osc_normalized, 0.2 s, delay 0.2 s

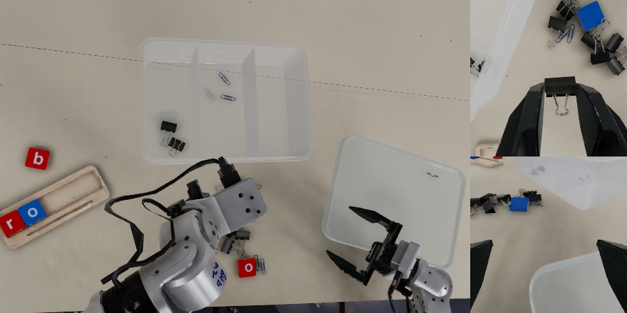R 242 -148 56, 51 84 -20, 85 -52 1, 82. L 284 98 111, 21 -34 -92, -89 -44 -4, 24. Camera 293 208 700, 11 -25 -96, 0 -97 25

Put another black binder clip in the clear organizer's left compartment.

[0.000, 0.000, 0.000, 0.000, 0.000, 0.000, -1.00, 0.233, 0.125, -0.035, -0.012, 0.006, 0.394, 1.00]
